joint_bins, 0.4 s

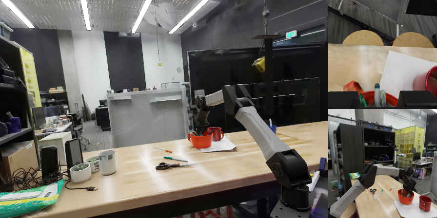R joints -27 140 128 -36 0 1, 539 -276 73, 59 -31 -75, -46 -89 0, 16. Camera -109 558 359, 76 -64 -11, -65 -76 -8

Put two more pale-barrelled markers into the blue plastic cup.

128 103 95 159 128 128 33
